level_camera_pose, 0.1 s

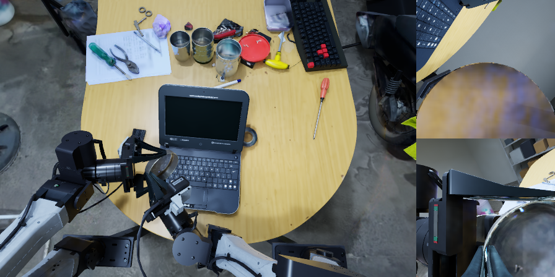R -140 531 53, -57 -6 82, 70 48 53, 5. L -121 555 78, 96 24 10, 14 -80 58, 98. Camera 723, 0 96 27, 100 0 0
R465633263443494582570548553005 L470639270596524510514420558098

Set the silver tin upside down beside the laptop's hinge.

R465633263443494582570548553000 L470638271596524512514418555098
